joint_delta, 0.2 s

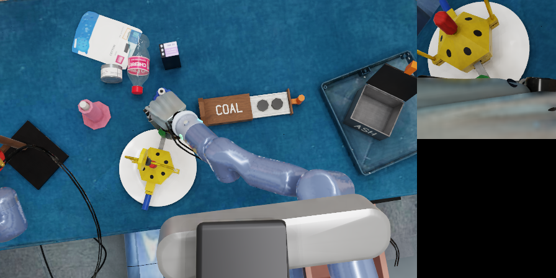R joints 88 -101 24 -61 37 25 -97, 435 107 85, -50 22 -84, 72 65 -26, 18, tips -33 85 129, -30 127 130, -28 83 92, -42 84 79, -72 97 92. L joints -46 -61 -17 -94 -39 68 12, 384 545 153, 67 -30 -68, 16 95 -26, 34, tips 17 79 125, 15 136 127, 15 85 84, 29 85 71, 58 99 87. Camera 239 3 1121, 16 -1 -99, -6 -100 0

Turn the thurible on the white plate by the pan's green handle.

R499499503495495506504482i500500500 L499499501500498501501507t500501500i500500500l500500500
